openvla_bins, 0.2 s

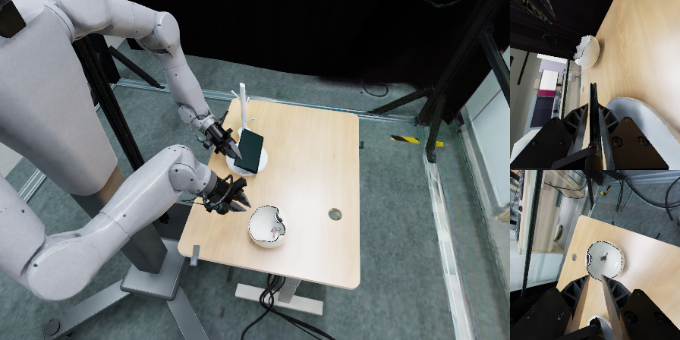R -26 109 875, 64 47 61, -75 56 35, 18. L -56 -47 1126, 70 71 -10, -40 50 77, 14. Camera 953, 0 -60 -80

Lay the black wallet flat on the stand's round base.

128 128 128 128 128 128 58 129 132 134 128 128 128 0
